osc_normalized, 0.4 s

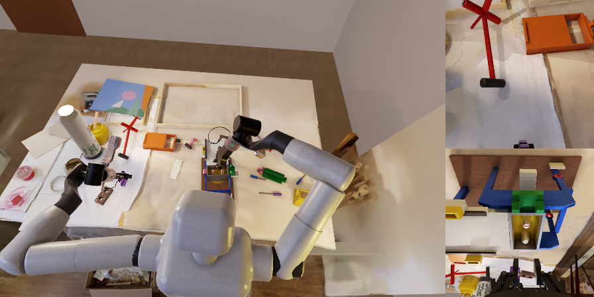R 381 -1 216, -4 38 -92, -99 -11 0, 21. L 380 423 61, 49 -4 -87, -10 -99 -1, 14. Camera -195 -36 1152, 57 1 -82, 6 -100 3

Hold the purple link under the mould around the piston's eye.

[0.000, 0.000, 0.000, 0.000, 0.000, 0.000, 0.38, -0.004, -0.002, 0.192, 0.000, 0.000, 0.000, 0.95]
